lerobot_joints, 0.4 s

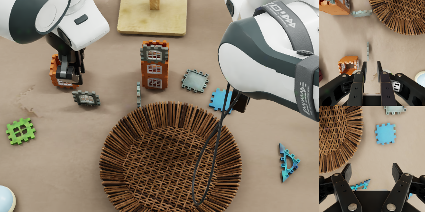R joints 3 -1 23 -125 1 123 -40, 462 -142 121, 0 0 -100, 91 -42 0, 72. L joints -11 0 -15 -122 1 119 69, 487 175 133, -2 1 -100, -100 6 2, 24. Camera -7 2 867, 50 2 -86, 4 -100 0
{"right_j1.pos": 3.2, "right_j2.pos": -1.4, "right_j3.pos": 22.6, "right_j4.pos": -125.4, "right_j5.pos": 1.4, "right_j6.pos": 123.2, "right_j7.pos": -39.6, "right_grip.pos": 82, "left_j1.pos": -11.1, "left_j2.pos": -0.1, "left_j3.pos": -15.1, "left_j4.pos": -121.6, "left_j5.pos": 0.9, "left_j6.pos": 119.4, "left_j7.pos": 68.8, "left_grip.pos": 27}

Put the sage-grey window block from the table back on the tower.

{"right_j1.pos": 3.3, "right_j2.pos": -1.4, "right_j3.pos": 22.6, "right_j4.pos": -125.4, "right_j5.pos": 1.4, "right_j6.pos": 123.2, "right_j7.pos": -39.6, "right_grip.pos": 82, "left_j1.pos": -11.0, "left_j2.pos": 2.5, "left_j3.pos": -15.1, "left_j4.pos": -124.3, "left_j5.pos": 2.2, "left_j6.pos": 126.4, "left_j7.pos": 68.5, "left_grip.pos": 28}
